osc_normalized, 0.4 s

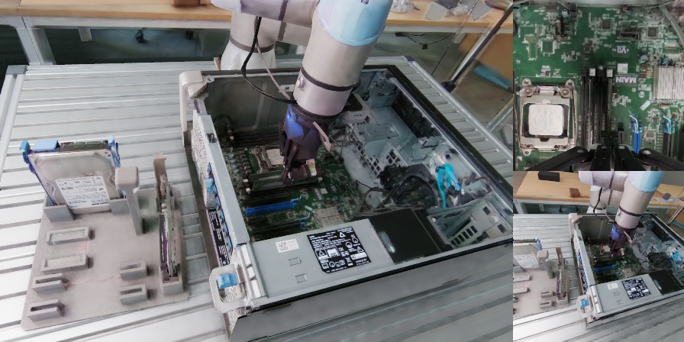R 410 -46 65, 0 0 -100, 100 1 0, 2. Camera 724 -273 496, -59 30 -75, 29 95 15

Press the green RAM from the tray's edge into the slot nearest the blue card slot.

[0.000, -0.018, -0.018, 0.000, -0.002, -0.010, 1.00]
